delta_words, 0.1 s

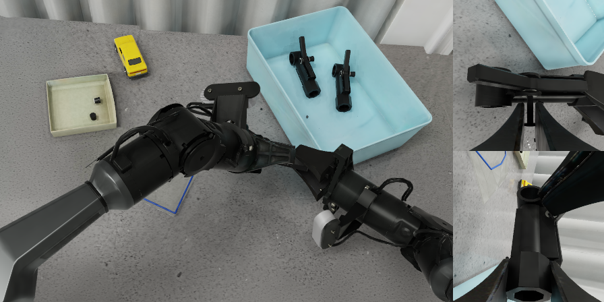R 185 584 333, -69 23 69, -18 -97 14, 30. L 107 569 330, 53 77 36, 85 -46 -27, 7. Camera 714, 9 86 51, 99 -11 0

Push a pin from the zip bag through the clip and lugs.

R right 0 tipaway 0 close 30 L right 3 up 1 away 7 tipaway 0 close 7
